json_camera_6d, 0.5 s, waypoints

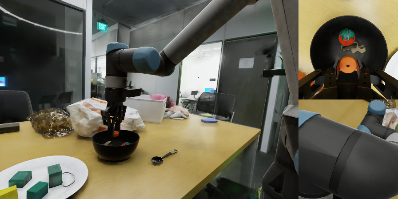R -129 111 538, -7 99 12, -33 9 -94, 33. Camera 276, 7 -99 -12
{"arm": {"position": [-0.129, 0.111, 0.538], "rotation": [0.940, 0.106, -0.324, -0.334, 0.092, -0.938], "gripper": 0.033}}

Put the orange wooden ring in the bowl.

{"arm": {"position": [-0.131, 0.144, 0.541], "rotation": [0.940, 0.100, -0.325, -0.334, 0.091, -0.938], "gripper": 0.000}}
